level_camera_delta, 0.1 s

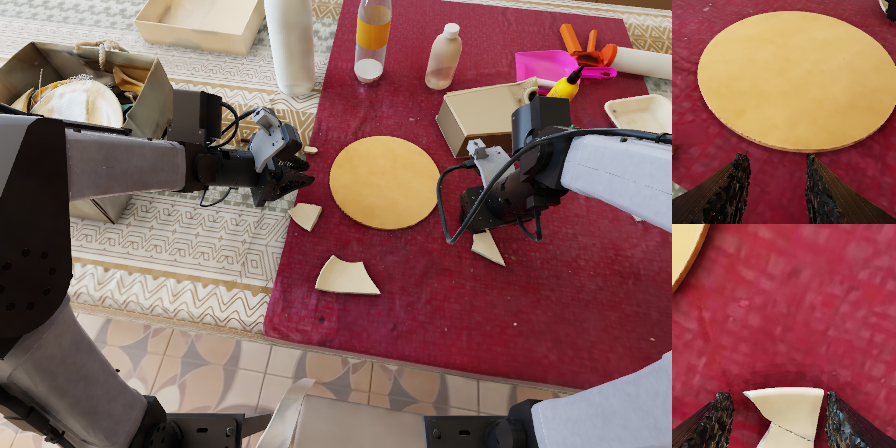R 250 532 285, -5 97 22, 97 0 23, 47. L -48 492 347, 85 47 26, 30 -2 -95, 30. Camera 551, 1 89 46, 100 -1 0

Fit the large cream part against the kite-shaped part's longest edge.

R498481499499500500502 L500500500500500500501
